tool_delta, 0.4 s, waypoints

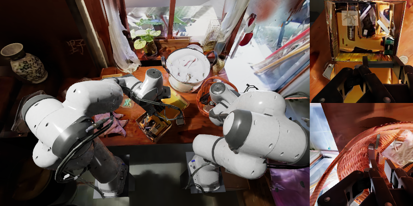R 433 966 537, 39 90 22, -92 36 15, 21. L -4 925 492, 0 100 0, -71 0 71, 46. Camera 1105, 0 87 50, 100 0 0

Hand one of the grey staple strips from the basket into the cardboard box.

R496503516498498501499 L500499500502499500460
